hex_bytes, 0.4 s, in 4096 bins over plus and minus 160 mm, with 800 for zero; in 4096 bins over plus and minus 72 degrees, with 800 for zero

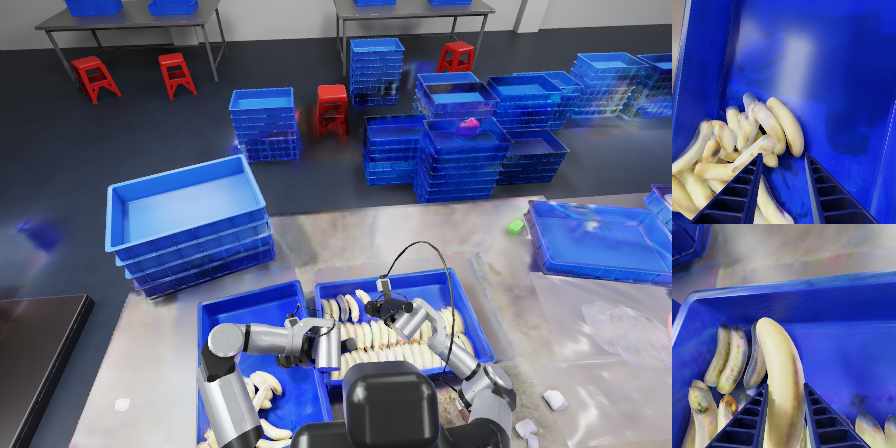R 117 1128 683, -38 66 65, 93 27 27, 31. L -176 1083 451, -54 81 23, 81 42 42, 39. Camera 1253, -1 71 70, 100 1 0

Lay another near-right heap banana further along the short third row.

75090D9E96CF881929DCA3FA4F08FE97268A527A2A
